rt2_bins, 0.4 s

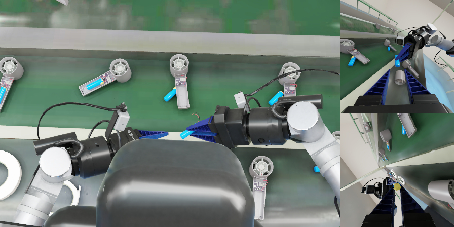R 350 -60 132, 13 88 -46, -41 -37 -83, 15. L 324 -4 140, 38 -90 -20, -72 -43 54, 44. Camera 7 -23 1143, 36 2 -93, 5 -100 0

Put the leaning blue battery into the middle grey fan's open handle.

0 128 128 129 128 128 128 255 130 124 128 130 130 131 149
